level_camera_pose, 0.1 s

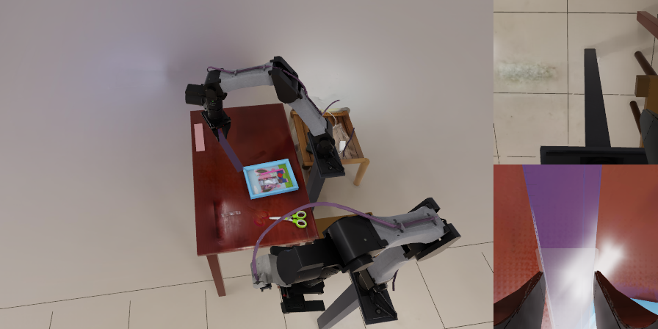R -104 998 823, -2 100 0, 88 2 48, 28. L 110 780 193, -43 90 -8, -14 2 99, 86. Camera 1076, 0 82 57, 100 0 0
R474750456498600500588502548028 L528695298457590492486502599086

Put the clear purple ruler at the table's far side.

R470754449501600500597499522025 L528695298457590492486502599087
